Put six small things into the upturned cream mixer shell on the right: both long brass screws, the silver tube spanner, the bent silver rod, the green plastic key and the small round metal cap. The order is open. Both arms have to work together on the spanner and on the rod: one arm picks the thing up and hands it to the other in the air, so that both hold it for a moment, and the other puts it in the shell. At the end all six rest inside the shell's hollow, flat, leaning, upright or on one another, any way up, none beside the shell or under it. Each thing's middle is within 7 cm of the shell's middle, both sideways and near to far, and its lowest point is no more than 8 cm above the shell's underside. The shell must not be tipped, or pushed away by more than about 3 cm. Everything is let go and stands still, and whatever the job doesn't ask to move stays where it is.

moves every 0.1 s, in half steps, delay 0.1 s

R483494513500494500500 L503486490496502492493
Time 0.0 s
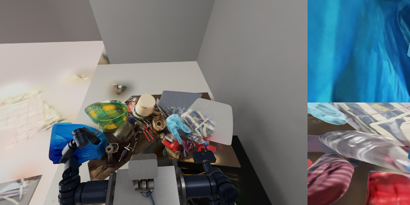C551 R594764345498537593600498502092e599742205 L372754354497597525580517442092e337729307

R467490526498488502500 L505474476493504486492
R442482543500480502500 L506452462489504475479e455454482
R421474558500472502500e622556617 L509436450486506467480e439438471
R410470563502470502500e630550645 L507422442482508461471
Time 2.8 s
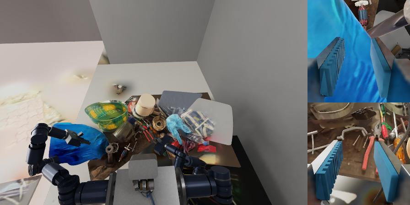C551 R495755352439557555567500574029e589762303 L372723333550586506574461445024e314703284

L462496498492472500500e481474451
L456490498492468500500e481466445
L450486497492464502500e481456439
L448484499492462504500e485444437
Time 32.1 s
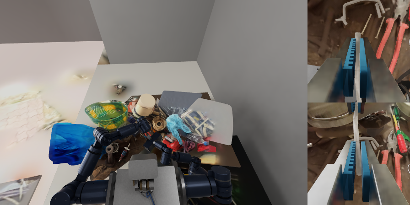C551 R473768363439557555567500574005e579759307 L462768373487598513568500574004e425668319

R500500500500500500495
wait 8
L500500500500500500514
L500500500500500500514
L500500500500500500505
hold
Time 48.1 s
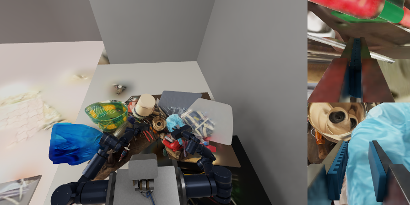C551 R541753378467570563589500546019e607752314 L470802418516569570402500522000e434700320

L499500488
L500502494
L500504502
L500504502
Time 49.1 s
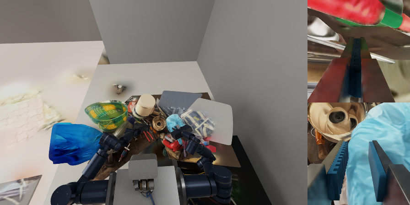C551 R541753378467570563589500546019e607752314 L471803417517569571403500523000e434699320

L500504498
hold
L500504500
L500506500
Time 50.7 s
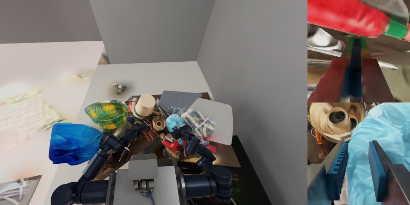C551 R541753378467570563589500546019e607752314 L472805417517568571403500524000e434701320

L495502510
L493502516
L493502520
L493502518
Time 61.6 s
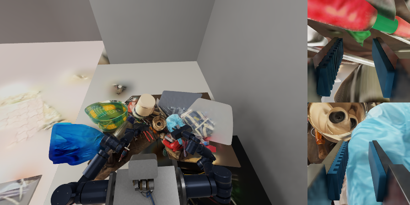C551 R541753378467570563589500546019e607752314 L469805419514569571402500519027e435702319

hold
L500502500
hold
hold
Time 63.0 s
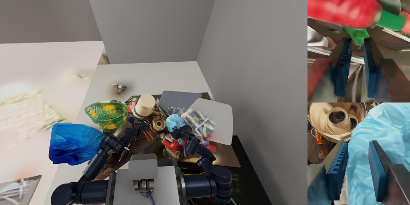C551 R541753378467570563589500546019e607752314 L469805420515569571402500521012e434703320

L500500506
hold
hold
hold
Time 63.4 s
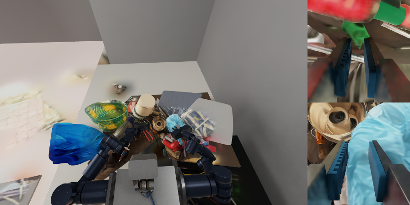C551 R541753378467570563589500546019e607752314 L469805421515568571402500521012e435704319

L502492502494502502500
L502486502488502503500
L500486502484502505500
L500488502482504505500
L500488498480504503500
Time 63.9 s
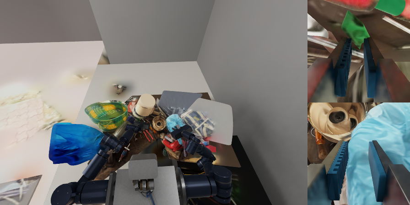C551 R541753378467570563589500546019e607752314 L470803421514576564403499522011e434703320

L498490498480502505500
L497496488488502503500
L491500477e496458506
L495494476498500500500
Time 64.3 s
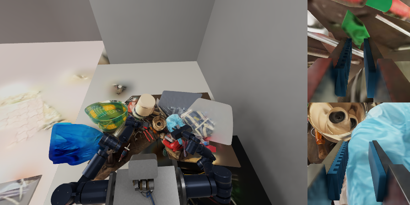C551 R541753378467570563589500546019e607752314 L469801418513583554403500524011e432702321

L501488480
L499476482500504500500
L503458484500508500500
L509432478500514500500
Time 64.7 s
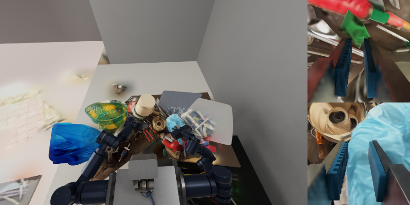C551 R541753378467570563589500546019e607752314 L469798414514584553403500525011e431692322

L511412475498520502500
L526404467494522502500
L536402460490524503500e472422493
L562426467498524500500e484454491
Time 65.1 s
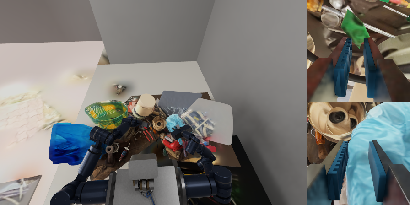C551 R541753378467570563589500546019e607752314 L474778405521587545409500542011e427674321

L585450479508522494500
L605468490517518489500
L616480496521516487500
L600498499519514489500
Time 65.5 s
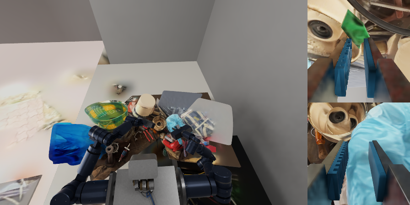C551 R541753378467570563589500546019e607752314 L495769403533579551416501554011e429672319

L580512498517512491500
L552534501510506495500
L530554504504502498500
L518566503
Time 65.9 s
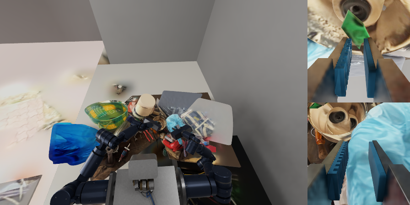C551 R541753378467570563589500546019e607752314 L507776404539573555419499559011e434683318

L510570505
L506558502e496564506
L504548498e492554506
L502524502500502500514
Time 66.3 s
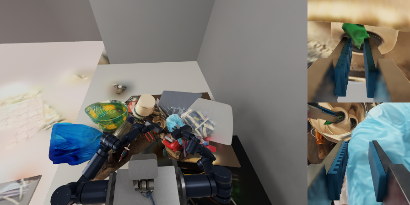C551 R541753378467570563589500546019e607752314 L510787404540573555419500559011e435694319

L500506500500502500511
hold
hold
hold
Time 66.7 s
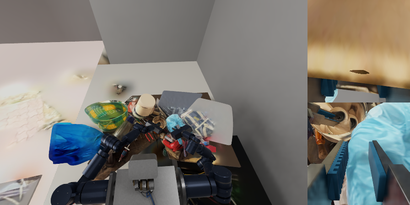C551 R541753378467570563589500546019e607752314 L509789404540573555419500559023e434697319

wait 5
L498478498
L496454496
L488428497
L480408497500500502500
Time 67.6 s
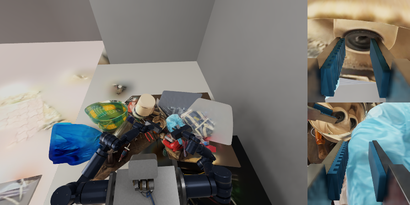C551 R541753378467570563589500546019e607752314 L508781403540574554420500560023e431688321

L440436499494506506509
L404468501489510509509
L392488502488510507511
L392496500488510507509
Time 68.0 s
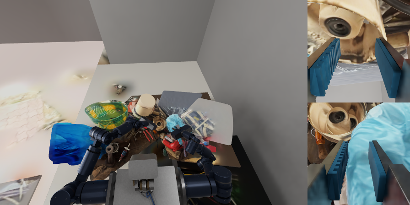C551 R541753378467570563589500546019e607752314 L494772403539579548423499564035e421675324

L424500498490506505505
L450500501494504504500
L476500501
L494500500
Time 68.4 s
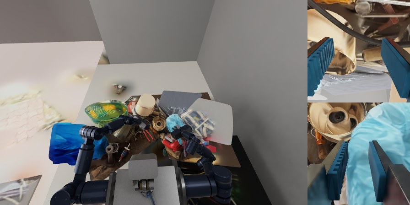C551 R541753378467570563589500546019e607752314 L478772403538583541426500567043e408671328

hold
hold
L500502498e502500500
L500508494498500502500e506502498
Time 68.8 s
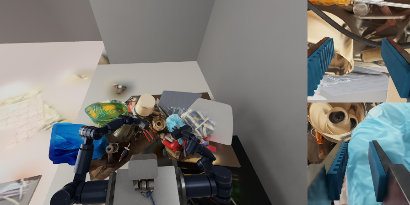C551 R541753378467570563589500546019e607752314 L478772402538583541426500568043e407671328

L501514490496502502500e512502499
L501522484494502502500e518502497
L501526482494500504500e522502495
L499528480494502504500e526504493
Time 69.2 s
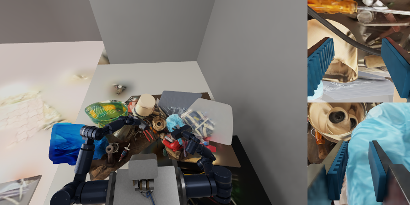C551 R541753378467570563589500546019e607752314 L479777399537585537427501569043e411671328

L499528480492502504500e528504492
L499528482492498502500e530506492
L497528484494500502500e533504490
L497524490494500502500e535506488
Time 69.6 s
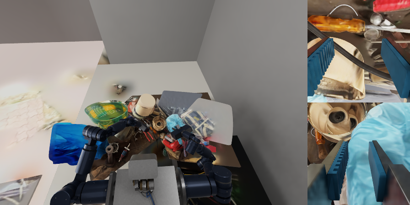C551 R541753378467570563589500546019e607752314 L478783395535588532428503570043e417672326

L494520496e535508488
L496516500e535508488
L496510506e535508486
L493506512500496498500e533510486
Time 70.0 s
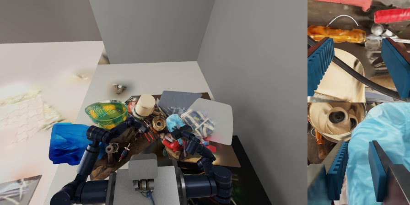C551 R541753378467570563589500546019e607752314 L477786395535589531429504570043e424674323

L493502518504496496500e529510488
L495498522506498496500e527508487
L495492524506498496500e525508487
L495490524508498496500e523506487
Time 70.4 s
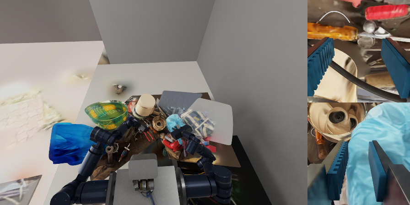C551 R541753378467570563589500546019e607752314 L476786399536587534428503569043e430676321

L495490522508496498500e519506489
L495490520506498498500e514504493
L495492516504500498500e510504495
L498494508e506502496
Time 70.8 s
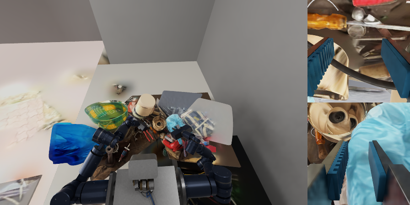C551 R541753378467570563589500546019e607752314 L475784403537584539427501569043e433677319

L498498502e502498498
hold
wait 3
L507512512504500498500
L515524521508500494500
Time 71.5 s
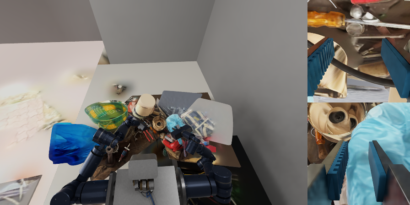C551 R541753378467570563589500546019e607752314 L475784404538584539428500569043e433679319

L524540529511498491500e466542528
L532550538513498489500e458566534
L530550532511498491500
L529544526509498490500
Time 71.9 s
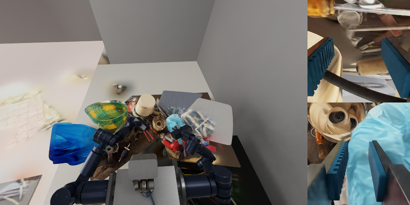C551 R541753378467570563589500546019e607752314 L481792412543577547428498569043e428689323

L523536515506500492500
L517526511504500494500
L508514504
L500506498e490504505
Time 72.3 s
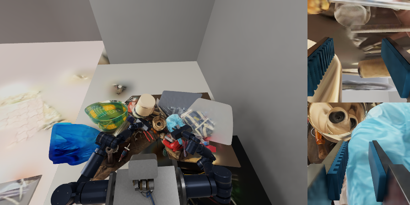C551 R541753378467570563589500546019e607752314 L487798415547572550427499569043e427700324

Le490500505
hold
hold
hold
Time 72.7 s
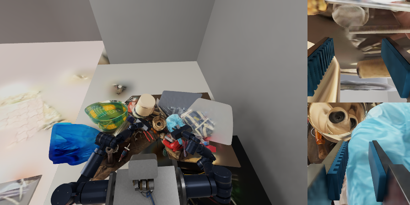C551 R541753378467570563589500546019e607752314 L486798415547572551427499568043e426701325

L502508498498498500500
L502516494496496500500
L502520494498494502500
L504522496498492504500
L502520498496492504500
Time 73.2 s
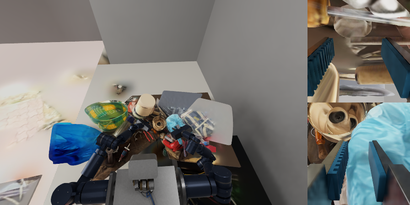C551 R541753378467570563589500546019e607752314 L486802415543574552423501564043e428704323

L502516500496494504500
L502512500
L502510500500498502500e492510502
L502504500500498500480e490504505
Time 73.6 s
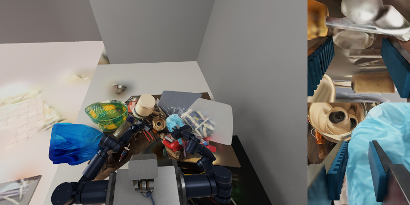C551 R541753378467570563589500546019e607752314 L487805414540576551421500561043e431708321

L498502500502502502480
L500500500500500500490
L500500500500500500491
L500500502500500500491
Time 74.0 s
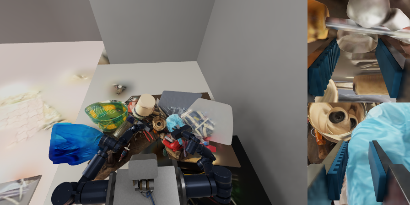C551 R541753378467570563589500546019e607752314 L487805414540576551421500562033e430709322

hold
hold
hold
hold
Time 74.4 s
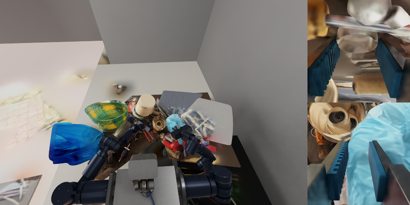C551 R541753378467570563589500546019e607752314 L487805415540576551421500562033e429708322

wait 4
L500486502504504496490
L500474506506508494490
L494470506504512494490
L496462504506518494490
L490464501504516492490
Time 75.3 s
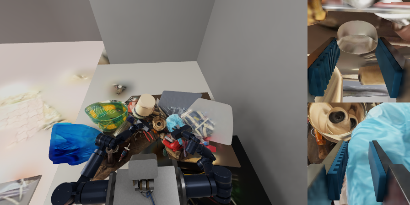C551 R541753378467570563589500546019e607752314 L487800415547572550428499569033e422703326

L488464497502512492490
L469468482496498502490
L453470471489486509490e461424512
L458452468487484513490
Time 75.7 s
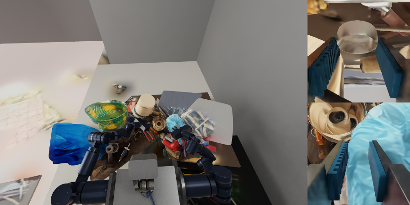C551 R541753378467570563589500546019e607752314 L481793411548574547429501570033e414690329

L466432468487484515490
L503416478493494510490
L537420480
L571442490506510496490
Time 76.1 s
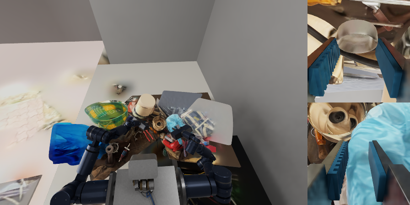C551 R541753378467570563589500546019e607752314 L480777405540579545424501565033e423674323

L605466492511518491490
L607482492513518489490
L600488493513516489490e497540512
L574514498507510490490
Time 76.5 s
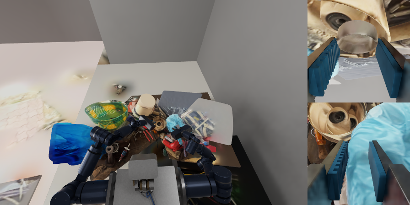C551 R541753378467570563589500546019e607752314 L500772404550573546433500574033e428675321

L546538500504506494490
L528560501
L514570505
L508556504
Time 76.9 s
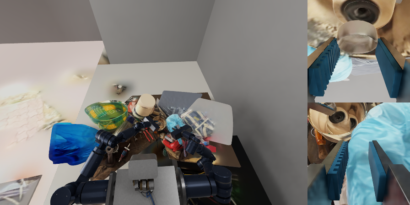C551 R541753378467570563589500546019e607752314 L509780405555569547435500576033e429688322

L506544502
L504524500500500500514
L502508496500500500512
hold
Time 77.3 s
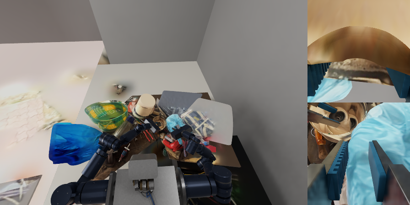C551 R541753378467570563589500546019e607752314 L510788405555569547435500576046e432698321

hold
hold
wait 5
L498478498
L494456496
